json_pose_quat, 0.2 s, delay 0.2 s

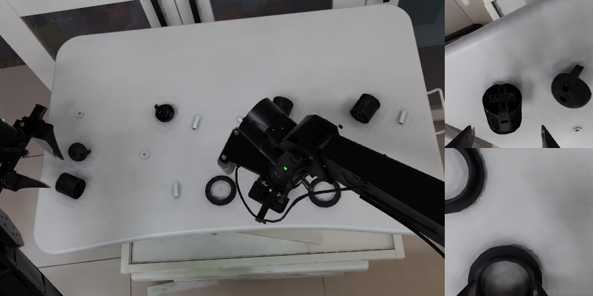R 300 50 21, 12 24 -96, 90 -43 0, 42. L 311 437 61, -8 -32 -94, 94 -35 4, 53. Camera 0 11 849, 40 14 -90, 5 -99 -13
{"right": {"position": [0.300, 0.050, 0.021], "rotation": [0.070, -0.838, -0.528, -0.116], "gripper": 0.042}, "left": {"position": [0.311, 0.437, 0.061], "rotation": [0.109, 0.812, 0.559, -0.125], "gripper": 0.053}}

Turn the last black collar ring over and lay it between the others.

{"right": {"position": [0.297, 0.048, 0.017], "rotation": [0.067, -0.840, -0.528, -0.109], "gripper": 0.000}, "left": {"position": [0.306, 0.434, 0.063], "rotation": [0.102, 0.812, 0.556, -0.143], "gripper": 0.052}}
